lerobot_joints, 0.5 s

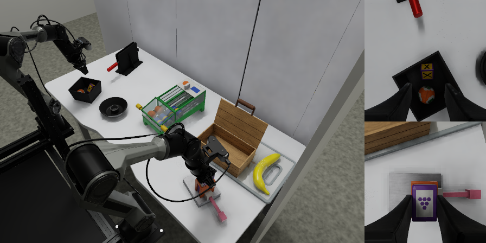R joints -6 67 -35 -10 40 15, 239 -345 125, 38 -11 -92, -26 -97 0, 30. L joints 36 74 -48 -10 54 44, 231 422 152, 28 -1 -96, -3 -100 0, 43. Camera -122 -603 836, 48 49 -73, 72 -70 0
{"right_j1.pos": -6.3, "right_j2.pos": 67.4, "right_j3.pos": -35.2, "right_j4.pos": -9.6, "right_j5.pos": 40.0, "right_j6.pos": 14.6, "right_grip.pos": 30, "left_j1.pos": 36.1, "left_j2.pos": 74.3, "left_j3.pos": -48.0, "left_j4.pos": -9.7, "left_j5.pos": 53.9, "left_j6.pos": 44.2, "left_grip.pos": 43}

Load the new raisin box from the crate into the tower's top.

{"right_j1.pos": -6.7, "right_j2.pos": 67.7, "right_j3.pos": -34.5, "right_j4.pos": -9.3, "right_j5.pos": 39.0, "right_j6.pos": 13.8, "right_grip.pos": 25, "left_j1.pos": 36.1, "left_j2.pos": 74.3, "left_j3.pos": -48.0, "left_j4.pos": -9.6, "left_j5.pos": 53.9, "left_j6.pos": 44.2, "left_grip.pos": 43}
